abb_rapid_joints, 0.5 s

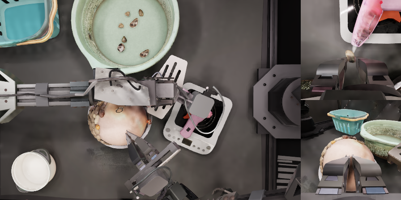R joints 40 23 24 -84 78 136, -82 -37 138, 72 66 -22, 68 -73 1, 2. L joints 2 53 -46 6 71 22, 47 -143 57, 7 -21 -98, -91 39 -15, 11. Camera 22 -132 689, -3 8 -100, 0 -100 -8
T_ROB_R: MoveAbsJ [39.9,22.8,24.3,-83.7,78.2,136.0], vmax, fine, tool0;
T_ROB_R: g_MoveTo 1.9;
T_ROB_L: MoveAbsJ [1.7,52.8,-46.2,6.0,71.0,21.9], vmax, fine, tool0;
T_ROB_L: g_MoveTo 11.4;

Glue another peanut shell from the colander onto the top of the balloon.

T_ROB_R: MoveAbsJ [39.9,22.8,24.3,-83.7,78.3,136.2], vmax, fine, tool0;
T_ROB_R: g_MoveTo 1.6;
T_ROB_L: MoveAbsJ [0.7,43.6,-39.6,6.2,72.3,13.4], vmax, fine, tool0;
T_ROB_L: g_MoveTo 6.1;
